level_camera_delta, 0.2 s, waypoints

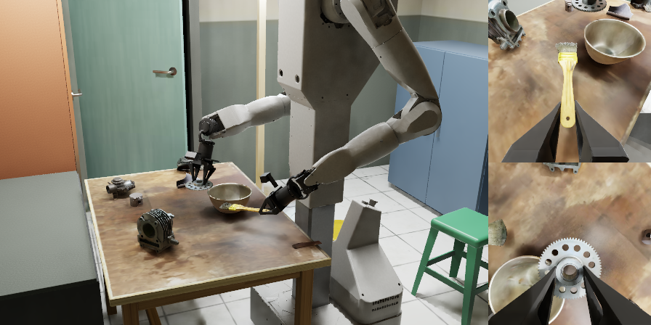R -172 755 1864, -19 92 -35, -89 -1 46, 42. L 67 789 1673, -68 65 34, 45 1 89, 22. Base. Camera 883, 0 34 94, 100 0 0

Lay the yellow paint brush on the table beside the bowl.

R525501513501505500458 L505531496501499499478 B500500500
